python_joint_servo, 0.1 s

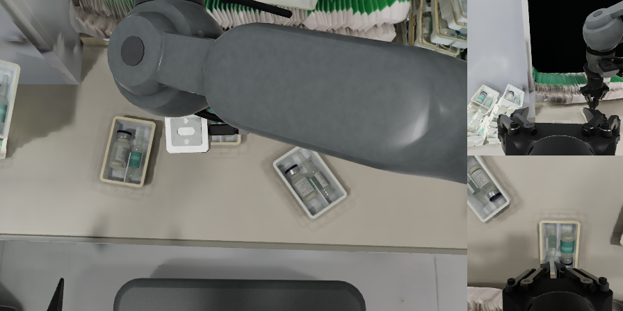R joints 12 82 -79 68 -33 17 -68, 541 18 33, 25 -14 -96, -1 99 -14, 10. L joints 126 -75 -37 -136 -9 -2 1, 289 208 222, 94 -16 -30, -16 -99 0, 89. Camera 288 -3 714, 23 1 -97, 1 -100 -1
right.servo_j([0.204, 1.430, -1.372, 1.180, -0.584, 0.289, -1.186])
right.gripper.move(0.010)
left.servo_j([2.202, -1.309, -0.639, -2.373, -0.152, -0.027, 0.019])
left.gripper.move(0.089)

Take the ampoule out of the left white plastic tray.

right.servo_j([0.238, 1.375, -1.351, 1.255, -0.575, 0.281, -1.178])
right.gripper.move(0.000)
